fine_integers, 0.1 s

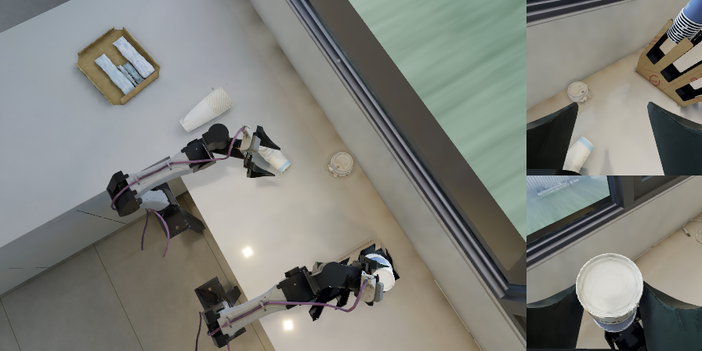R 477 -344 444, 81 -59 -6, -59 -79 -15, 58. L 406 103 349, 74 -67 -5, -67 -74 7, 86. Camera 220 -142 1438, 12 20 -97, 86 -50 0
47709,-34387,44415,19218,-7928,18955,5772,40565,10272,34898,18381,-6356,17074,8645

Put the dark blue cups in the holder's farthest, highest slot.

47188,-34523,43302,18968,-8042,19309,1706,40579,10273,34889,18369,-6362,17077,8698
